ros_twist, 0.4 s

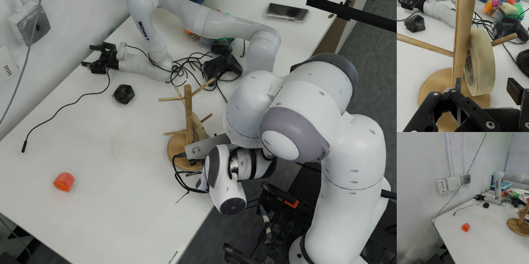R 460 -146 111, 63 -62 -47, -65 -75 11, 70. Camera 100 451 1261, 29 -45 -84, -84 -54 0

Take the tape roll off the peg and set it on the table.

twist: {linear: {x: 0.005, y: -0.004, z: -0.004}, angular: {x: -0.01, y: 0.01, z: 0.00}}
gripper: {position: 0.027}
